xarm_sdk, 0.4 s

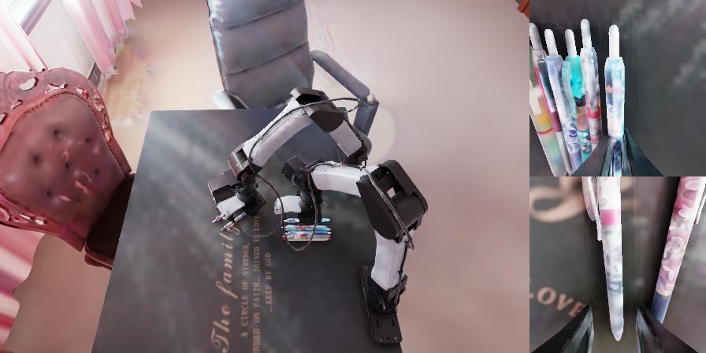R 353 -68 16, -5 -2 -100, 59 -80 -1, 37. L 175 -23 23, -1 1 -100, 1 -100 -1, 9. Camera 316 455 948, -1 -57 -82, -100 2 0
right.set_servo_cartesian([353.2, -67.8, 16.1, -179.4, 3.0, 36.5])
right.set_gripper_position(322)
left.set_servo_cartesian([175.4, -22.6, 22.8, -179.2, 0.8, 0.4])
left.set_gripper_position(82)

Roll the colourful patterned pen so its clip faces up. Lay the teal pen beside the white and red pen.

right.set_servo_cartesian([354.8, -68.2, 13.2, -179.6, 0.9, 37.1])
right.set_gripper_position(329)
left.set_servo_cartesian([176.2, -24.4, 13.6, -179.8, 0.6, -0.1])
left.set_gripper_position(36)
